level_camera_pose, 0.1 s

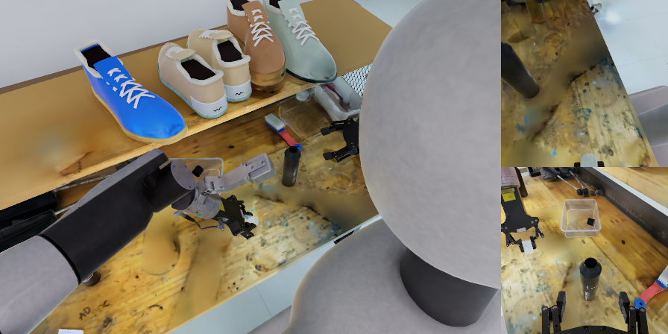R 181 555 477, -87 49 6, 7 0 100, 68. L -5 657 329, 55 82 17, 27 2 -96, 22. Camera 724, 0 81 59, 100 0 0
R545639369413549506507500600068 L499664332555582517527502404022

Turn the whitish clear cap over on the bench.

R545639369413549506507500600069 L500665335560578520531500405000
